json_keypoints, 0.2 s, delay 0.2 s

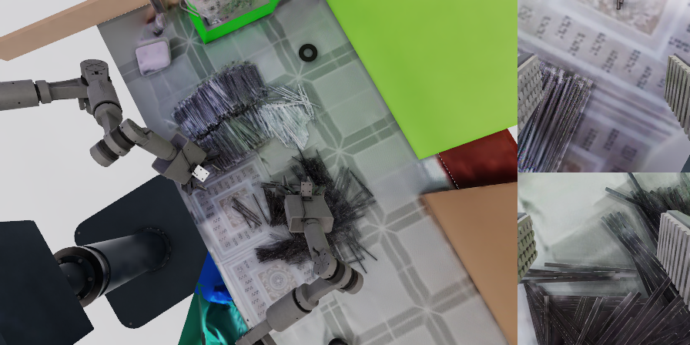R 588 -104 116, 24 51 -83, 83 -55 -10, 60. L 394 34 124, 16 -32 -93, -93 -37 -3, 61. Camera 466 -110 1049, 5 9 -99, 84 -54 -1
{"right": {"points": [558.8, -164.6, 215.5, 554.7, -81.6, 120.2, 620.6, -125.6, 112.3]}, "left": {"points": [374.7, 71.8, 236.1, 356.0, 18.7, 122.7, 431.2, 48.4, 125.2]}}

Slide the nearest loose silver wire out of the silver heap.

{"right": {"points": [565.8, -150.1, 210.9, 560.0, -64.4, 117.5, 630.0, -106.5, 110.6]}, "left": {"points": [375.2, 50.0, 234.5, 354.8, -2.2, 120.8, 432.6, 22.2, 124.9]}}
